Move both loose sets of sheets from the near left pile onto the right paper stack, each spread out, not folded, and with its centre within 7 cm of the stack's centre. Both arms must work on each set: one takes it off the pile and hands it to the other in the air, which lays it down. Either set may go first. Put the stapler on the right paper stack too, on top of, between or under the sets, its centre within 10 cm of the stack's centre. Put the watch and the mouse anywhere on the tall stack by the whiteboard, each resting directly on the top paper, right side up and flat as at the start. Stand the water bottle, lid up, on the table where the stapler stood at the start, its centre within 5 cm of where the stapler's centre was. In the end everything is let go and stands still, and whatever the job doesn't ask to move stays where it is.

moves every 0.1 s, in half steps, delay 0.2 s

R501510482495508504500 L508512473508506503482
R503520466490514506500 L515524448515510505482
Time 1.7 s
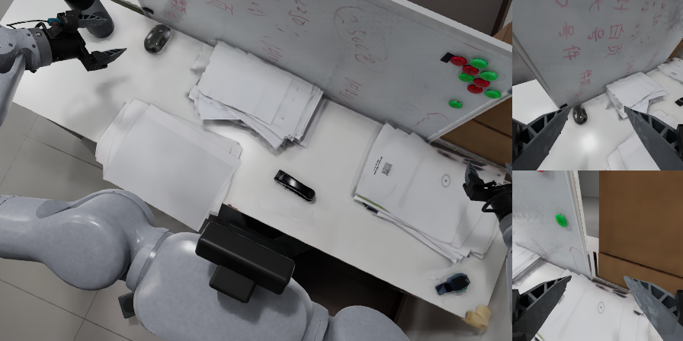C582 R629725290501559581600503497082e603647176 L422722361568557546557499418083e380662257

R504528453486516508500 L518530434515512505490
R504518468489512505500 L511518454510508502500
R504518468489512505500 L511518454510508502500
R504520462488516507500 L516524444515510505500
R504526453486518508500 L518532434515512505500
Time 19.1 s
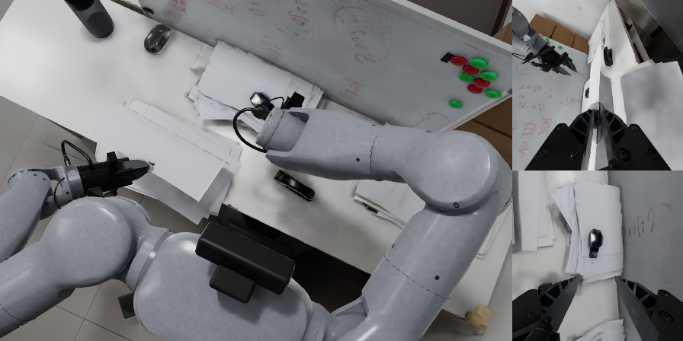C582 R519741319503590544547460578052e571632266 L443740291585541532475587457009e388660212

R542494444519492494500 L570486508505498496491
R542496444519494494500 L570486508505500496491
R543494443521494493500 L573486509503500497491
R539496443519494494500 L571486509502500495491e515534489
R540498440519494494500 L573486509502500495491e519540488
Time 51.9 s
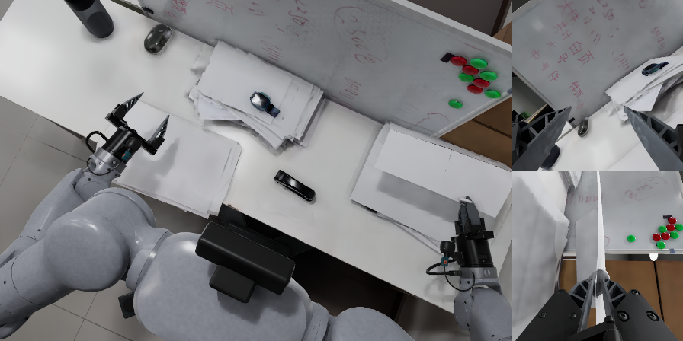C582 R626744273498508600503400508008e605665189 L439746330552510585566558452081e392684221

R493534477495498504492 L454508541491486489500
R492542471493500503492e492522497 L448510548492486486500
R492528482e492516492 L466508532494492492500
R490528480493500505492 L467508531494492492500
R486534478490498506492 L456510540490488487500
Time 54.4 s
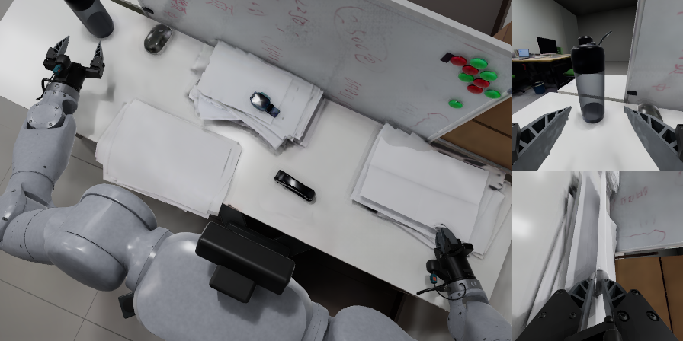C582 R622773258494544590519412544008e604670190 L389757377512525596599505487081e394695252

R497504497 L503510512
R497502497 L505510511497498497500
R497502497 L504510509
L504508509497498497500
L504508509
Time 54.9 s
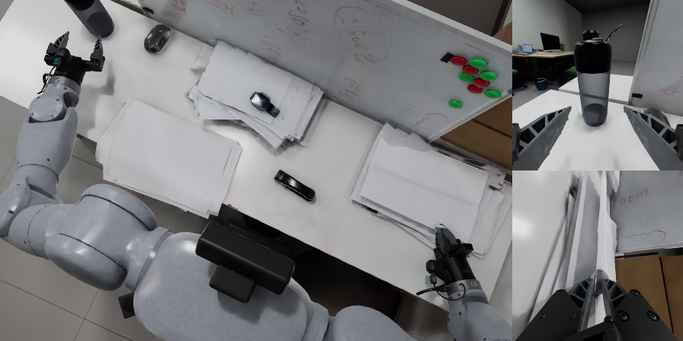C582 R621773258494544590520412544008e604670190 L388758381509526596599502490081e396696255

L504506505
L504506500
L506506500
L508504499
L508504499
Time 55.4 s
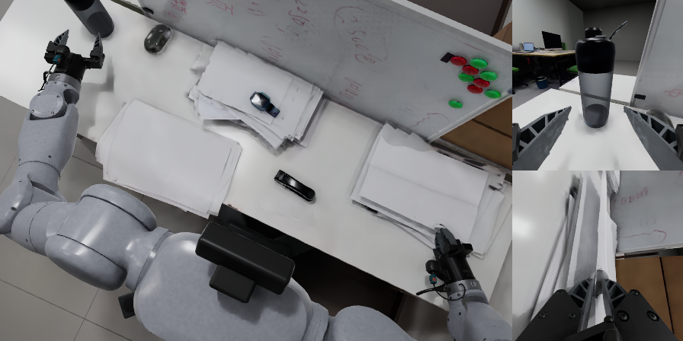C582 R621773258494544590520413544008e604670190 L388758382508527596600501491081e397697257

L506504498
L504504498
hold
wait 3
R501500502500500500522 L497500519
R501500502500500500522 L494500537
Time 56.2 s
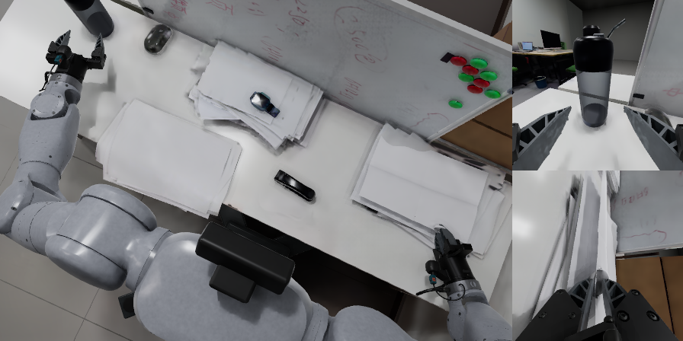C582 R621773257493544589520413545009e604670190 L388759382509528596600501491081e397697257

R504496505502500499516 L490496550
R505494507 L491494551
R499498487488500507500 L494494548
R495500467471500514500 L498494546
R501494456467502514500 L500494546
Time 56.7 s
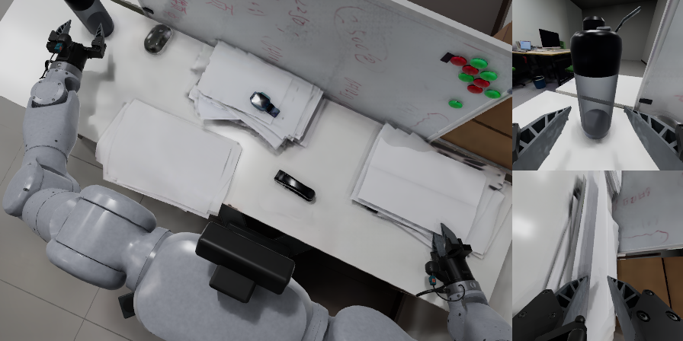C582 R620774256492547588520414548029e604669189 L388760391509528596600501490081e402698267

R504492457467502514500 L501496545
R494486450482502510500 L503498544
R490476444 L503496544
R492490454 L502494530
R488472477496502500540 L499494513501498497479
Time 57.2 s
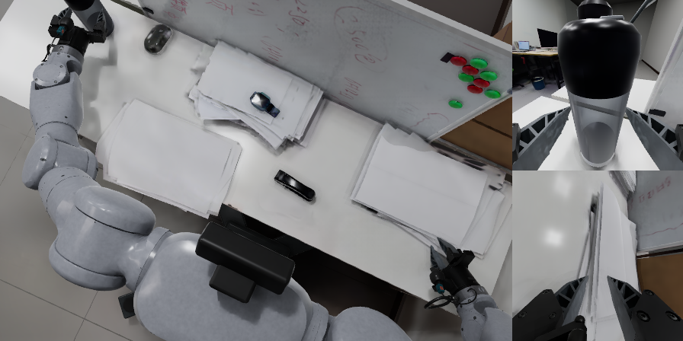C582 R618774245486565575529430566029e604658181 L388760402509528596599501490081e409698280

R477444497496502500540 L498498501501498497479
R479432502497504499539 L497500499500498500487
R469452515492506497520 L497500499500500500487
R451474529488508496508 L497500499500500500487
R438478539487506501500
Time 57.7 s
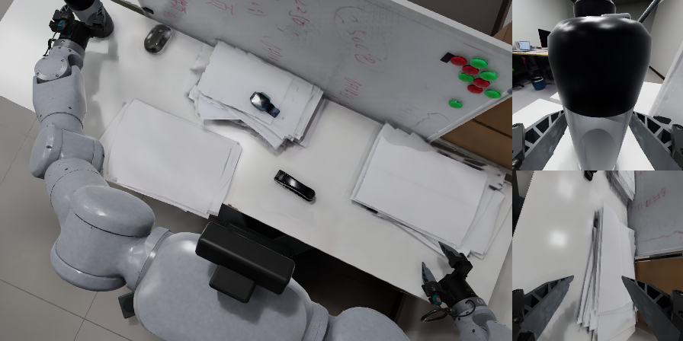C582 R611765240487569571530434569078e601649172 L389759404509528596600500491074e412696285

R457484527492504501500
R460486530491504499500
R448492532485506500500
R433488543487506501500
R454490530492504501500
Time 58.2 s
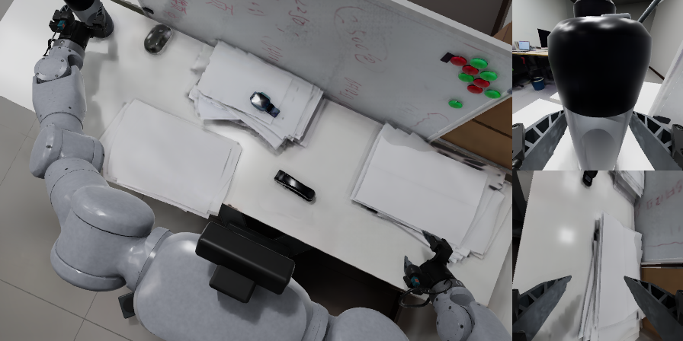C582 R599763246491578562533444576082e599645168 L389759404509528596600500491074e411696284

R450492532490502502500 L498490501
R447494535485506500500 L498482501
R429490547487504501500 L500474500
R449492534492502501500 L500472504
R448492532490502502500 L498464496
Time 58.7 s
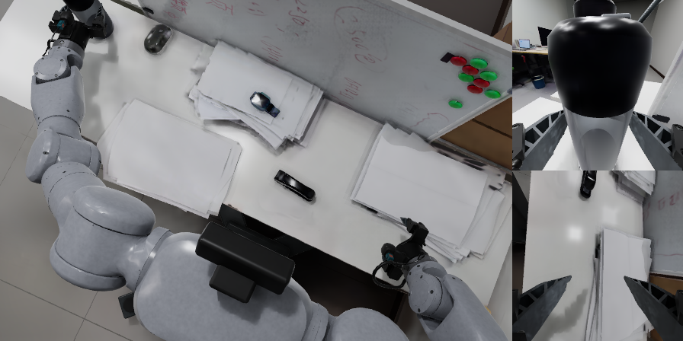C582 R586762253495586551538454580082e600647171 L388759403508529595600500491074e409697281

R446494536485504500500 L496458486
R427490548487502501500 L498454479
R446490538492502501500 L501464487
R445492534493502503500 L501464482
R444494536487504501500 L497456473
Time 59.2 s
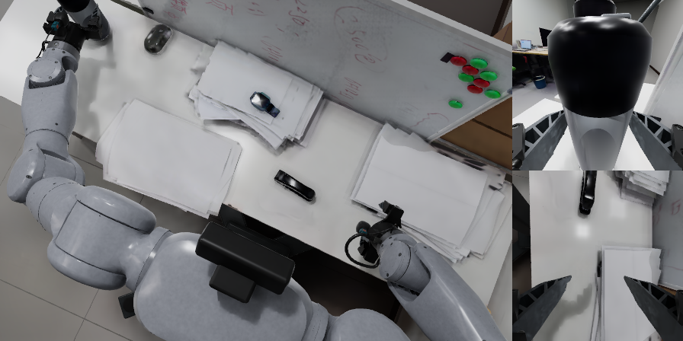C582 R573761261497591540541464584082e604654180 L388753399508529595600500491074e402696271

R427492543486502502500 L497450467
R446492538492500501500 L500462478
R444492536490500502500 L502478495
R441496535485506500500 L502484506
R429494547487504501500 L501482508
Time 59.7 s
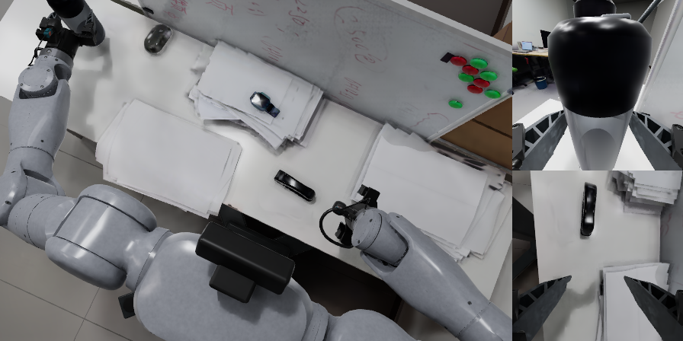C582 R560760267499596529545475585082e607663196 L387748392508530595600500491074e396694262

R447496533492500501500 L501482508
R460496540491498495500e487450640 L501482508
R450500547488502496500 L503486507
R443500550488500496500 L504490505
R456500534490500498500e461480594 L502494504
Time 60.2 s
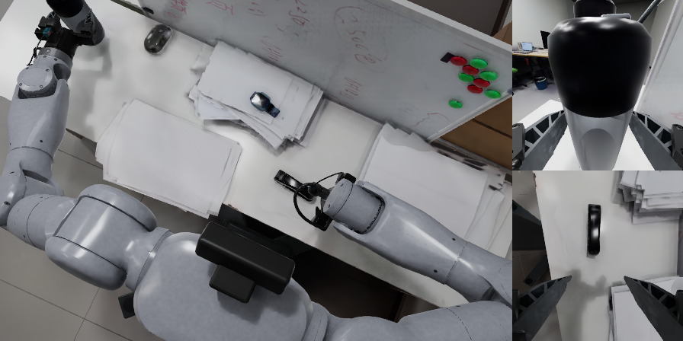C582 R546761273498599515551488585082e605662223 L387746392508529595600501491074e395694261

R463506526492500497500e464486574
R467510525493500499500
R466510523494500500500
R472508516494502500500
R477508512e469482545
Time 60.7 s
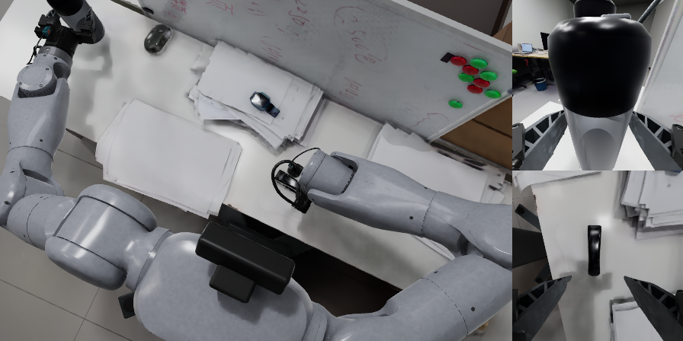C582 R535762280500600506552495585082e596659244 L387745393509528596600500491074e395694262

R482506510497500499500e470472543
R490502513498500496500
R490502513497500499500
R489504509e476476530
R489502509497502499500e471468534
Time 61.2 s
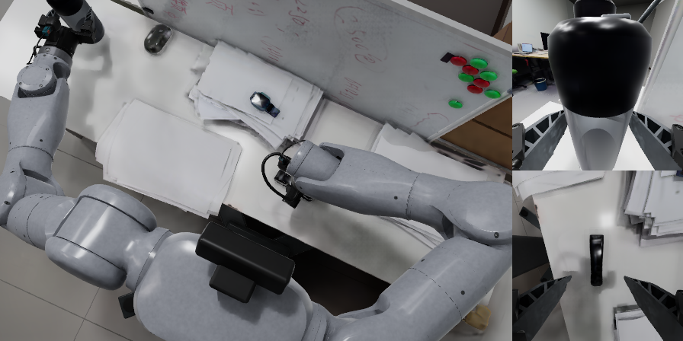C582 R531764282500600501554499584082e590657253 L387745393509528596600500491074e395694262

R494500511
R496500510
R498502505e486482514
Re488482512
R502498506
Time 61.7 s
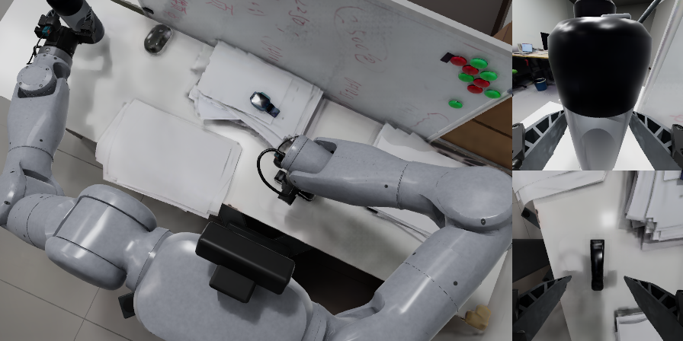C582 R528765283500600500554500584082e586653257 L387745393509528596600500491074e395694262

hold
hold
hold
R498516501500500500469 L520498474500506500490
R497532499500500500469 L536498450500512500490
R496540495498498501482e471502523 L543502437499514498490
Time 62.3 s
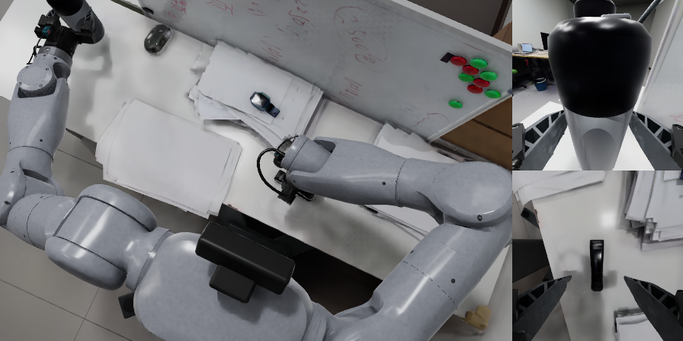C582 R528765284500600500555500584076e584651259 L388745392509528596600501490074e395693261

R497526497e470486526 L524506458497508499490
R503522501 L524502460500508500490
R501530502 L534498447500510500490
R498540496 L544504434498512501490
R497526497e478504516 L524504458498508501490
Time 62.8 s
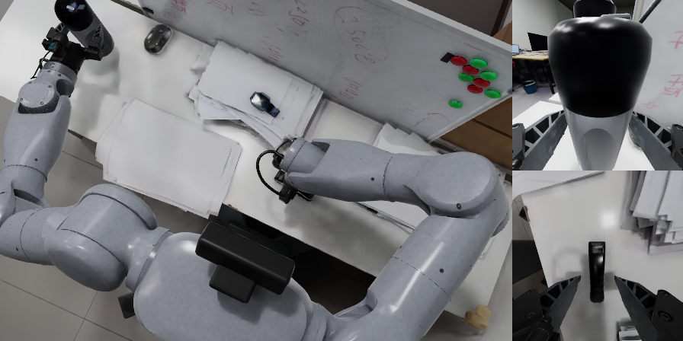C582 R528772284500600500554501584052e580652263 L397744381519527594598500480074e392691251

R498516496e478494516 L522502460500508500490
R501514502 L533498449500510500490
R502518499 L544502434499514498490
R499514498 L524502458499508498490
R499514498 L522502460498506501490
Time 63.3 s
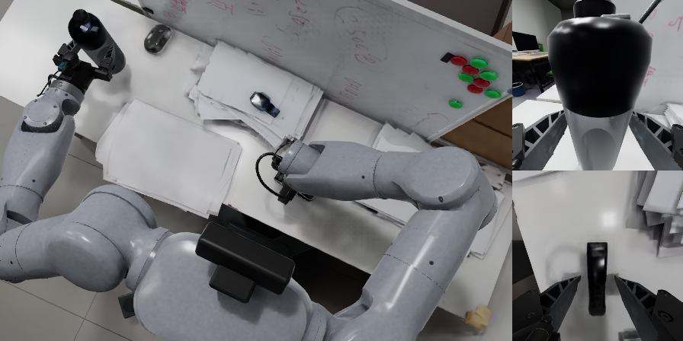C582 R528778284500600499554501584052e576654265 L405744370527528592596501472074e390689242

R499516498 L533498449500510500490
R501520497 L540502436500512500490
R499512498e488502507 L522504458498506501490e494482476
R499506498500500500467e490496506 L524500460498508501490e493480479
R500500500502500499467 L538500450500512500490
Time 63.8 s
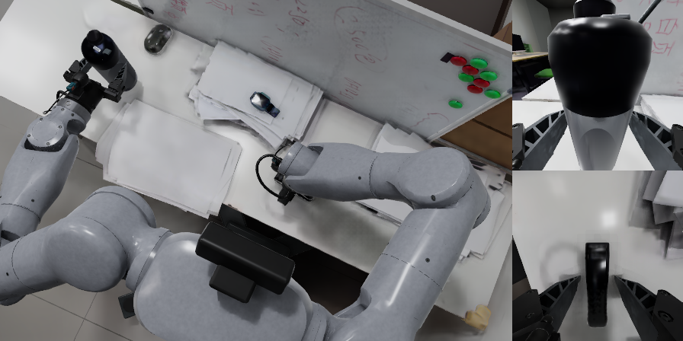C582 R527782283500600499554501584052e575657265 L414744357536527589593500462074e389685232

R503500501502500499480 L546502438499514498490
R500500500500500500493 L524502460497508499490
R500500500500500500493 L527502461498508501490
R501500502500500500493 L538500452500510500490
L549502441499512498490
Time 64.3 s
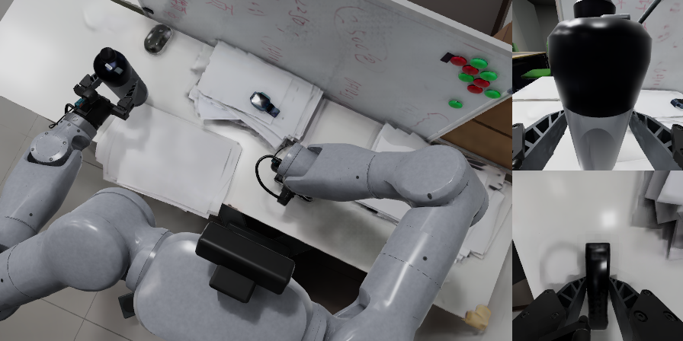C582 R527782283500600500554500584027e574657266 L422743346545528585589500453074e389681227

L531504461497508499490
L534504462498508501490
L546502455498512501490
L557504444497514499490
L535504464499508498490
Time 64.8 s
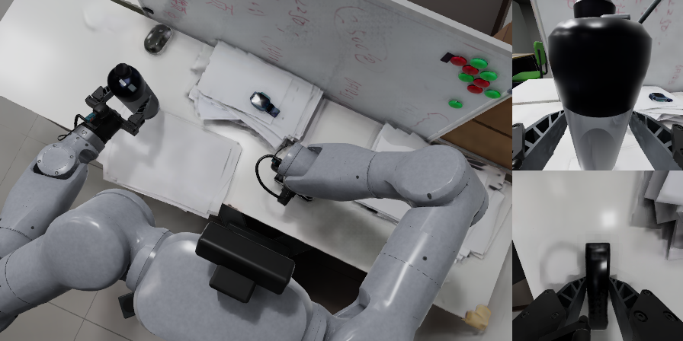C582 R527782283500600500554501584027e574657266 L431743337551527581584501446074e389679222

R502488499 L537504465499508498490
R504476498 L550502458498510501490
R504470500 L562502450497512499490
R503480503 L536502468497508499490
R519468503 L537504469497508499490
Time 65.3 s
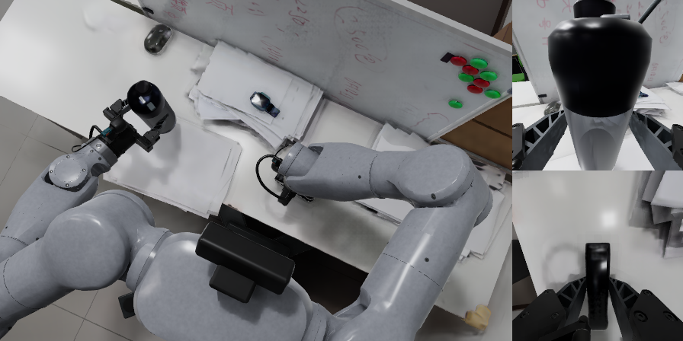C582 R528780283500600499554501584027e575655266 L443743327560527576578501438074e389676219

R538450502e522444486 L554502462499512498490
R549440508e526434480 L567500457499514498490
R534460508 L540502472497506499490
R544476508 L541502474497506499490e510508487
R562480502 L556504468497510499490e511512489
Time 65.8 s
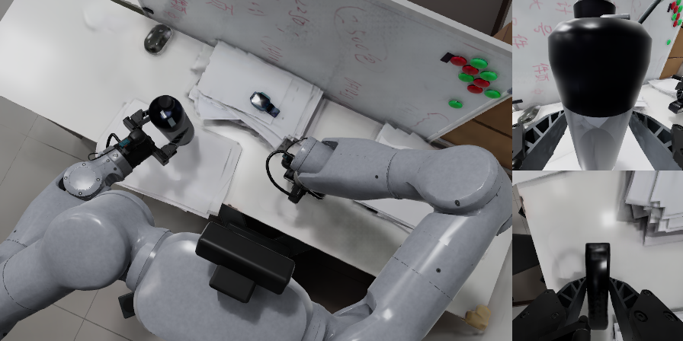C582 R534770284499600499554501584027e579644263 L456743319568527568571501429074e390676218

R576476510 L569500463498514496490
R546484507 L545498477499508498490
R548492506 L543500478497506499490
R561498505 L558500474500510500490
R580496510 L572500466499514498490
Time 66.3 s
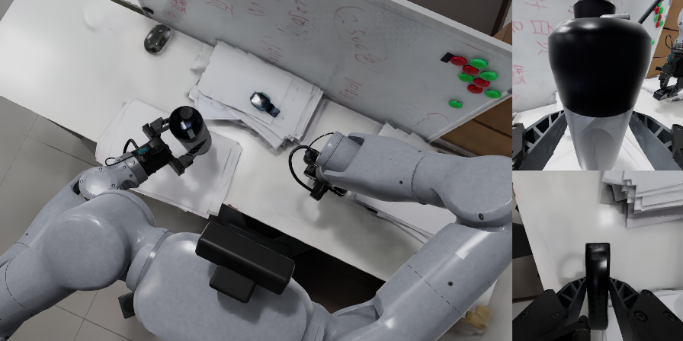C582 R546765285500600499554501584027e584637258 L468743312573528562565501424074e391678217

R552496506 L545498479499508498490
R551498507 L545498479499508498490
R561498505 L558500474498510501490
R579496508 L572498466497514499490
R552498506 L547496478499508498490
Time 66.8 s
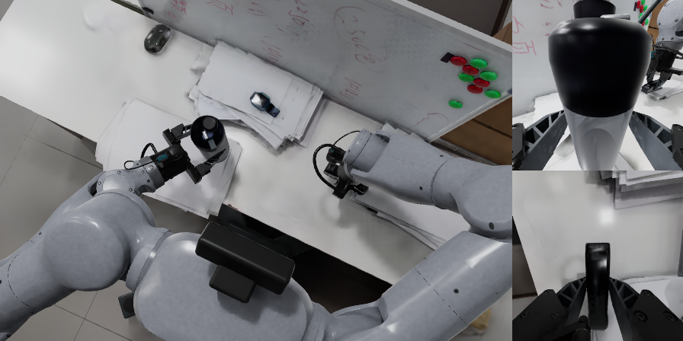C582 R560765286499600499553501585027e588635254 L481743306578528555557501418074e392681218

R551498507 L547498478499508498490
R561498505 L560500473499510498490
R579496508e522504476 L573496467498514496490
R552498504e516506482 L546494481499508498490
R550500505 L547494478499508498490
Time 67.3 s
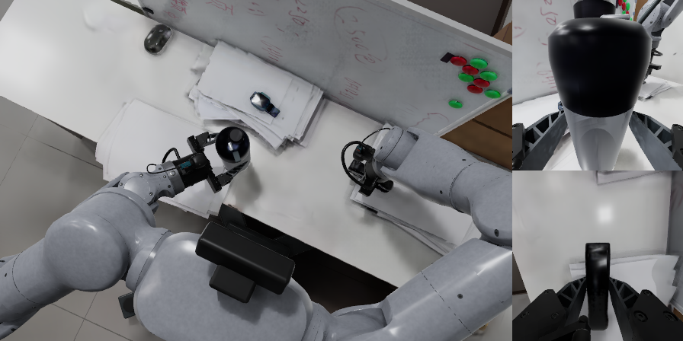C582 R576764288500600499553501585027e591633250 L495744300584528547549501413074e394686221

R560502503 L559498471499510498490
R578502506 L573494467498512496490
R551502503 L548494480499508498490
R551506503 L550494479499508498490
R560510503 L561498470497512499490
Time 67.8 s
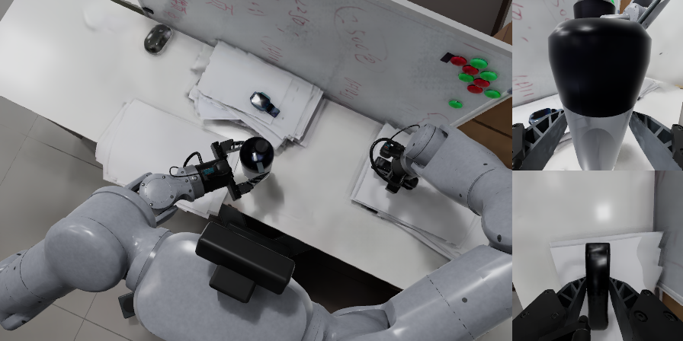C582 R591764290500600500554500584027e593634247 L508744294588528539540501409074e397692224

R572512502 L569494467498512496490
R548508502 L547496478499508498490
R539510501 L540496481497506499490
R537512500 L538498482497506499490
R536514498 L537496480499506498490
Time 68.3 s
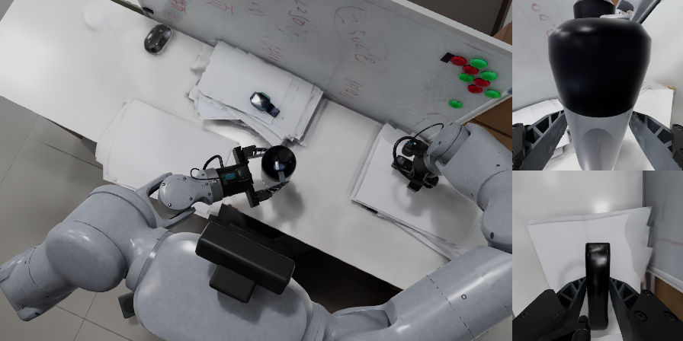C582 R603765291500600500554500584027e595638247 L520743289591528531533501405074e401698226

R530512498 L530498483499506498490
R523510499 L526498485
R519508499 L523498488497502499490
R516506498 L520496490497502499490
R514506496 L516496491
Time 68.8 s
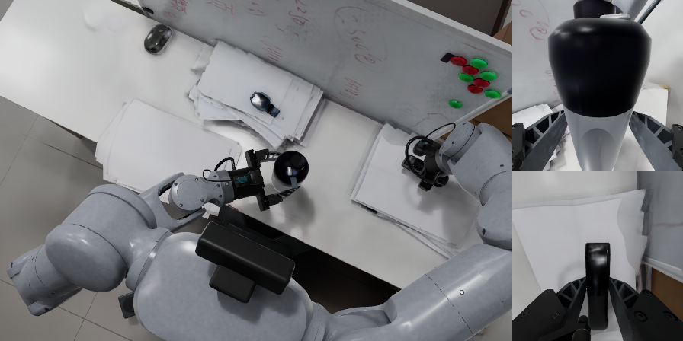C582 R610768292500600500554500584027e595641247 L526743286592528527528501404074e404701228

R512506497 L515498489499504498490
R512506497 L517498489
R514504498 L517498489
R510504498 L513496490
R506502498 L507498495
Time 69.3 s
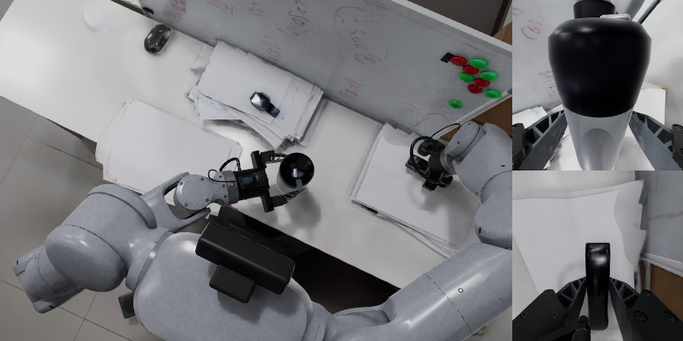C582 R613769292500600500554500584027e595643247 L529743285593528525526501403074e406703229

R501502497 L505498496
L505498496
L505496496
L505496496
L503496497
L503498497
hold
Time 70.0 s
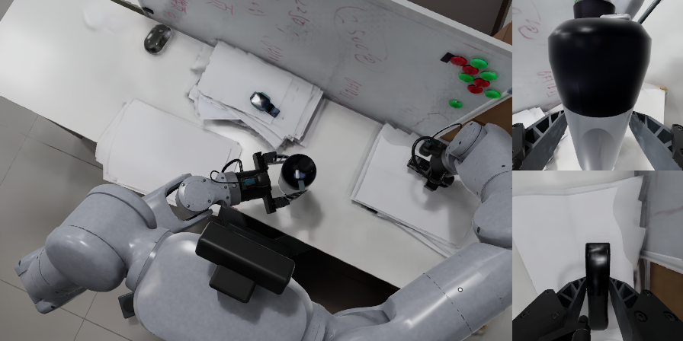C582 R614769292500600500554500584027e595644247 L530743285593527525526500403074e407703228

hold
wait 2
R500520500 L500520500
R500538500 L500542500
R496538500 L500554500
R494528500 L501552502
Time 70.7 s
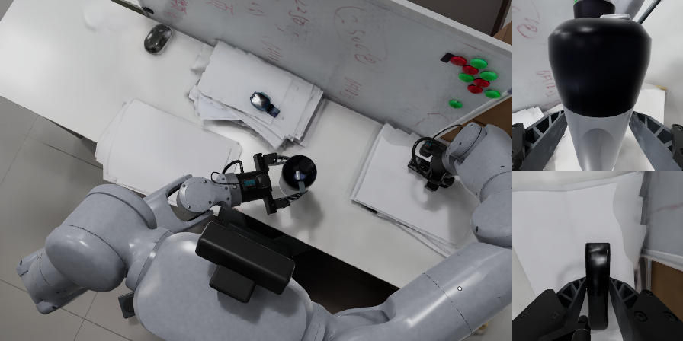C582 R615770292500600500554500584027e595645247 L530744284593527525526500403074e407704228

R495514504 L501540502
R495506504 L500530500
R496500506500498500525 L502520499
R495500504500498500525 L500518500
R495500504500500500516 L501510502
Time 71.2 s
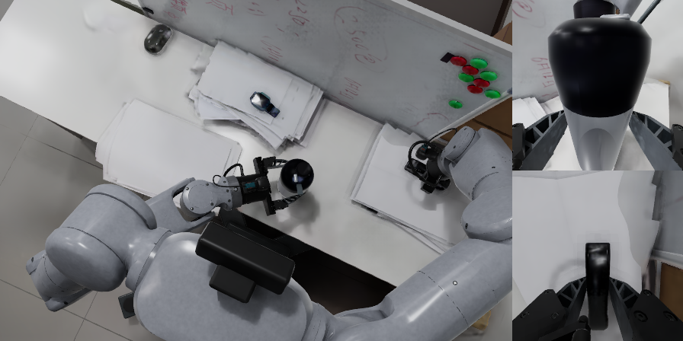C582 R615776291500600499554501584031e594650249 L530756284593528525526500404074e410706229

R496500502 L502504499
R496476502 L502498499500502500514
R498454501 L502498499500502500509
R504440498 L500500500500500500506
R501438493 L496508500
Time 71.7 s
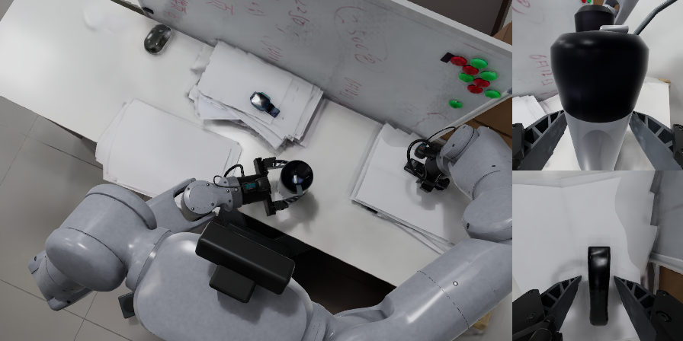C582 R614773292500600499554501584050e594647248 L531757284593527525526500403078e410706229

R498438484 L478508494
R494436476 L460506488
R492438471 L441502488
R490438470e515446448 L434498486
R495462483e512470462 L426498488
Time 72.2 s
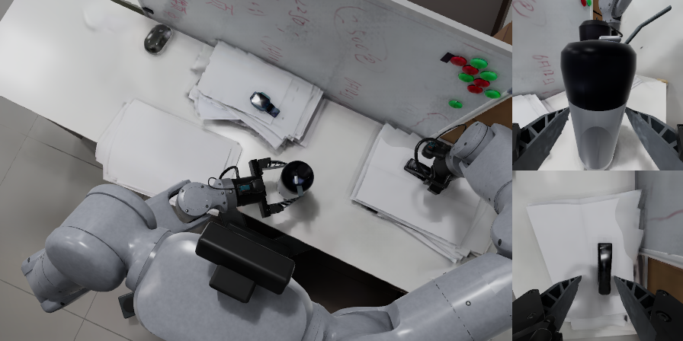C582 R612759288500600499554501584050e596634243 L526757283593527525526500403081e407704228

R497486497 L423496491500500504500
L435498495
L439498510497496508500
L435500525493492509500
L429498532494492511500
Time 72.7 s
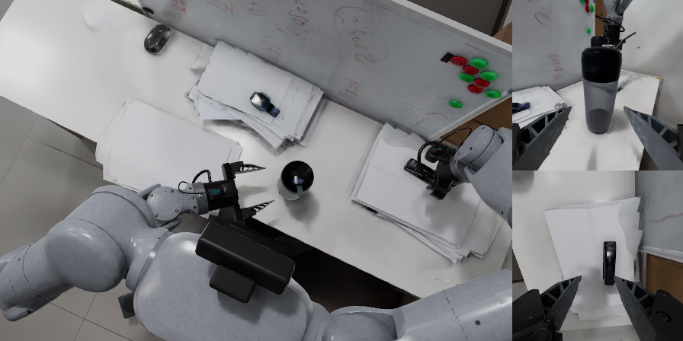C582 R611752285500600499554501584050e598628237 L511755280593528525526500404081e397694227

L452500520497496508500
L455500523497494508500
L444500532493492509500
L434500538494492511500
L456500525498494510500
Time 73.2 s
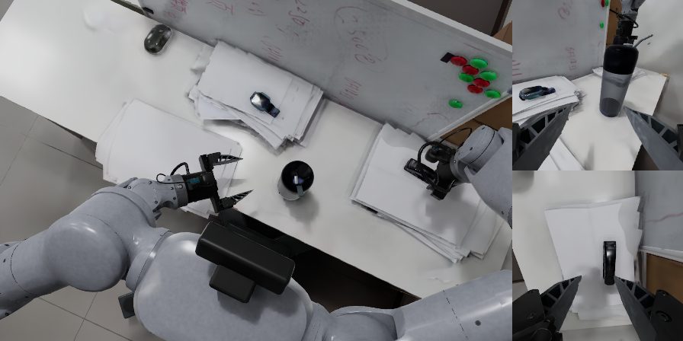C582 R611752285500600499554501584050e598628237 L496755287588536530534496406081e391685227

L458502528498494510500
L448500541493492509500
L440500549494490511500
L461498531497494508500
L464500534495494509500
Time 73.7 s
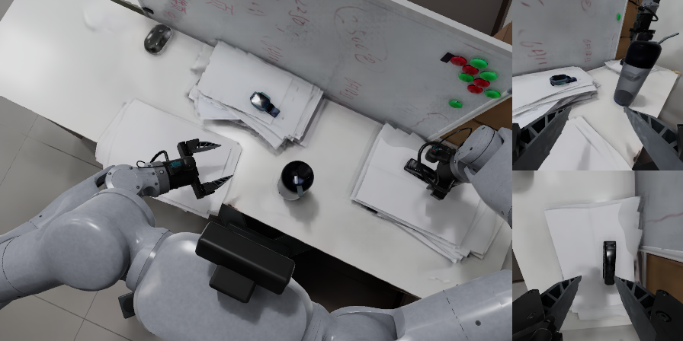C582 R611752285500600499554501584050e598628237 L483755296583544534541494409081e387679229

L455500547494492511500
L448498558494492511500
L464500539497494508500
L468500542498494510500
L460502554494492511500
